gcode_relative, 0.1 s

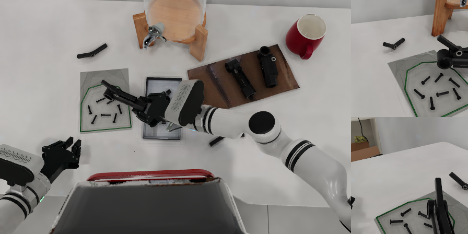R 361 68 58, 35 77 -54, 89 -46 -8, 30. L 266 230 63, 70 -25 -66, -33 -94 1, 14. Camera 105 -15 796, 29 0 -96, -1 -100 0

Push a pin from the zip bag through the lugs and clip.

T1 G91 G1 X1.5 Y2.3 Z0.0 A0.1 B0.1 C0.6 S0.0
T2 G91 G1 X0.0 Y0.5 Z0.0 A0.0 B0.0 C0.0 S13.7
